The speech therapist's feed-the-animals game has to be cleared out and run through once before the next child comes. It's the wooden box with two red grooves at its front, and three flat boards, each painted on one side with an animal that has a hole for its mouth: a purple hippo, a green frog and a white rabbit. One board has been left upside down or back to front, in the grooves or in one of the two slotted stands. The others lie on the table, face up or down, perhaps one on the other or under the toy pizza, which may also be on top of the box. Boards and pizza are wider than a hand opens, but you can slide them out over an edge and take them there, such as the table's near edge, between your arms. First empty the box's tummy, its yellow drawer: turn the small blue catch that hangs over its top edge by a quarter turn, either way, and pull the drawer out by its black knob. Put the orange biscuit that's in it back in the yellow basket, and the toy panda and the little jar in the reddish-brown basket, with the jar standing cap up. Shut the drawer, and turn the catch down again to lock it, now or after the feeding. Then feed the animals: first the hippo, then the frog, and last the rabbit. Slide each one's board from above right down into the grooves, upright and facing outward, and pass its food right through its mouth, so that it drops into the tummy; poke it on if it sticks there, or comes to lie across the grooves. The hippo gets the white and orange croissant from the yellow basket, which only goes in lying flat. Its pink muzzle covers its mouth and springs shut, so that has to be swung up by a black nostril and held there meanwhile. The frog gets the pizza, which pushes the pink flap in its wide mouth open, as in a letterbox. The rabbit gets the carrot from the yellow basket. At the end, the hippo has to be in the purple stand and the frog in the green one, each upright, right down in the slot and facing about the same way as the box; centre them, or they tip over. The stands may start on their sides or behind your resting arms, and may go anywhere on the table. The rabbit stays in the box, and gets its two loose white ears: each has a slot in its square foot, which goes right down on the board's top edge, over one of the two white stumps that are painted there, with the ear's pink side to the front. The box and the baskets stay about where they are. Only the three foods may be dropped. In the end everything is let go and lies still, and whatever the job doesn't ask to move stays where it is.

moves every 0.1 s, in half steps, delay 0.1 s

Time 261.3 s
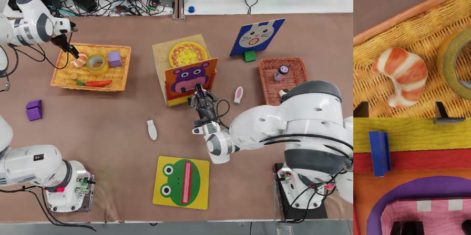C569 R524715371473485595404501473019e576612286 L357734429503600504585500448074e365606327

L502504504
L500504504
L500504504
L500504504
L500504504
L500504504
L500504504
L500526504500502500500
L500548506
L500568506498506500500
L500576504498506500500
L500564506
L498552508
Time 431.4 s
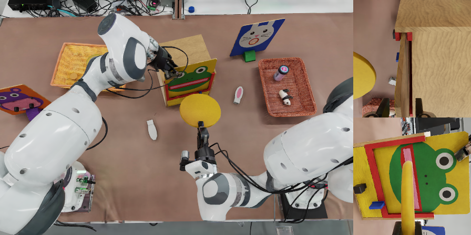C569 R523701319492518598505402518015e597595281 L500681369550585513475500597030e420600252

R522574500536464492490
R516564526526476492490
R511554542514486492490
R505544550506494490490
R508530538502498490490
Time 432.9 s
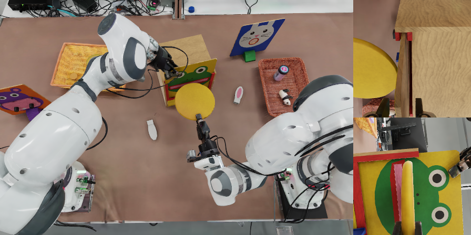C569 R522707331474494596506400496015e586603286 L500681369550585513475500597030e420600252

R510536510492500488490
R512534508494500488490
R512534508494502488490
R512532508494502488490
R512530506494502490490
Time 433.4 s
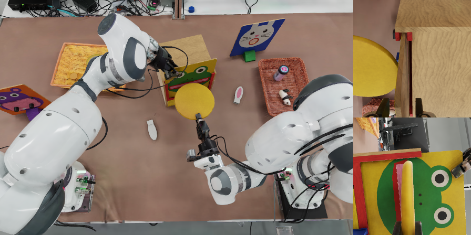C569 R521708332474496596505400497015e586603286 L500681369550585513475500597030e420600252

R512522504496500492490
R510516502
R508510498
R502504498
hold
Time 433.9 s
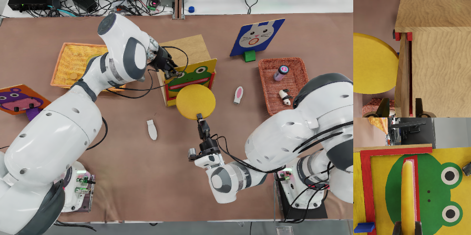C569 R523711333474499597500400499015e586603287 L500681369550585513475500597030e420600252

R498498498
R498496498
R498496498
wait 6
R496496502
R492494506502502500490
R490494508
R492494508
R492494508
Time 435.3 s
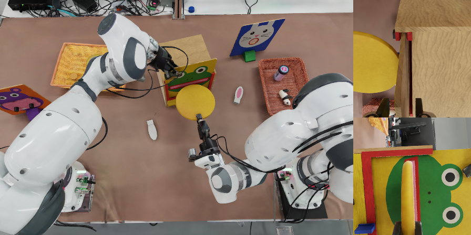C569 R522711332473499596501400499015e586603287 L500681369550585513475500597030e420600252

R494494508
R494494508
R494496508
R496496508
R498498506
R500500504
hold
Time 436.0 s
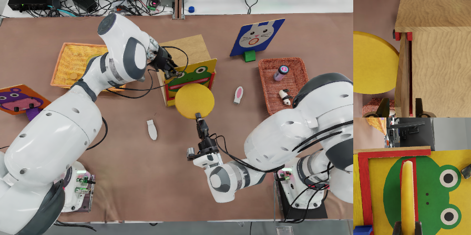C569 R521710333474498597500400499015e586603287 L500681369550585513475500597030e420600252

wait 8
R500504498
R500504498498502500490
hold
hold
hold
hold
hold
hold
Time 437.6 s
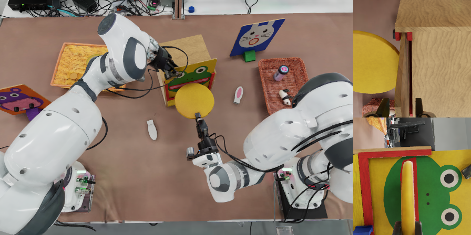C569 R521710334475499597501400499015e586604288 L500681369550585513475500597030e420600252

R502502504
R500502510
R498500516
R498502522
R498502522
R496504524
R494504524
R494504520
R492504516
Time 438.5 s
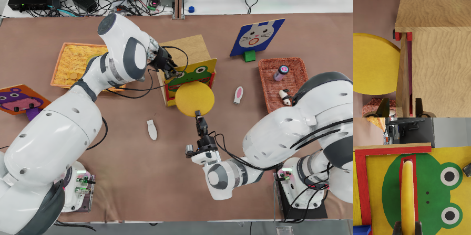C569 R521710336477499597501400499015e586604288 L500681369550585513475500597030e420600252

R492502512
R492502510
R492502510
R492502510
R492500510
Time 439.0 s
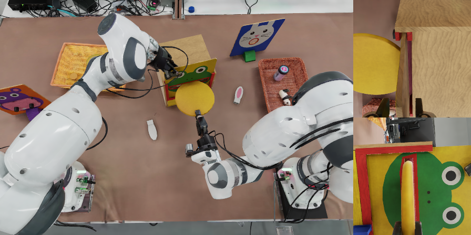C569 R521711337477499597500400499015e586604289 L500681369550585513475500597030e420600252

R494500508
R496498502
hold
R498498496
R498498496
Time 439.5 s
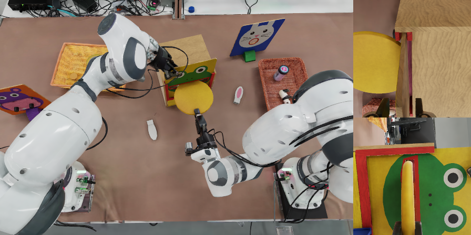C569 R520711338476499597500400499015e586604289 L500681369550585513475500597030e420600252

R500498496
R500498496
R500498496
R500498496
R500498496
R500498496
R496498514
R492498532
R487498548
R489496564
R489496570
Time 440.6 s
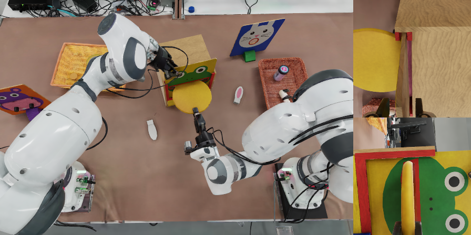C569 R519711341474499597500400499015e586604290 L500681369550585514475500597030e420600252

R491496572
R491496570
R489496568
R489496566
R489498566
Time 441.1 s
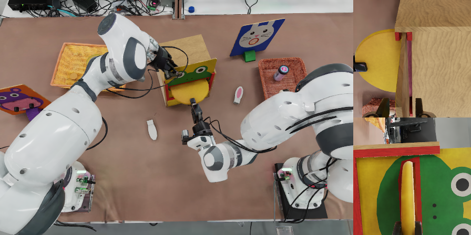C569 R516711353474500597500400500015e587604294 L500681369550585514475500597030e420600252

R489498564
R489500562
R493502550
R493504544
R496506538
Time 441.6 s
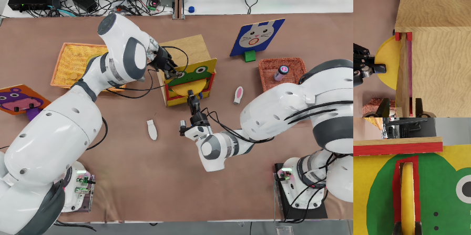C569 R514710362474500597500400500015e588604297 L500681369550585514475500597030e420600252

R496506536
R496506536
R496506536
R496506536
R496506536
